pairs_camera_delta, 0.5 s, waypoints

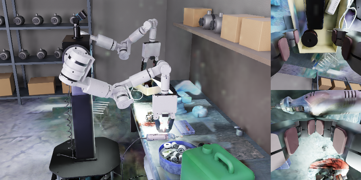R 189 294 1808, 0 94 34, -100 1 -2, 18. L 119 -149 2383, -6 89 46, -89 15 -42, 102. Camera 914, 0 -94 -34

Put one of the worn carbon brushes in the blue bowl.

R: position x=+1 y=-70 z=-26 rotation rx=+0.0 ry=+0.2 rz=-0.2 grip=-1 | L: position x=+0 y=+0 z=+0 rotation rx=+0.0 ry=+0.0 rz=-0.1
